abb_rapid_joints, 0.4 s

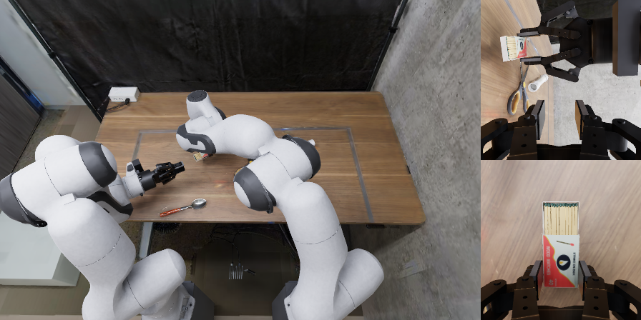R joints 33 42 1 -88 0 129 -130, 591 140 88, 0 0 -100, 88 47 0, 33. L joints 32 23 -1 -141 -86 94 34, 466 240 149, 47 -88 -7, -3 -10 100, 30. Camera -97 -27 1106, 53 2 -85, 1 -100 -2
T_ROB_R: MoveAbsJ [32.8,42.1,0.7,-87.6,-0.2,129.5,-129.6], vmax, fine, tool0;
T_ROB_R: g_MoveTo 33.4;
T_ROB_L: MoveAbsJ [31.9,23.3,-1.2,-141.1,-86.0,93.6,33.5], vmax, fine, tool0;
T_ROB_L: g_MoveTo 30.1;

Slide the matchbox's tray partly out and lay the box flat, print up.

T_ROB_R: MoveAbsJ [33.2,50.2,1.1,-80.3,-0.8,130.3,-128.6], vmax, fine, tool0;
T_ROB_R: g_MoveTo 0.0;
T_ROB_L: MoveAbsJ [30.2,18.3,-0.9,-144.4,-85.4,99.9,39.0], vmax, fine, tool0;
T_ROB_L: g_MoveTo 30.2;
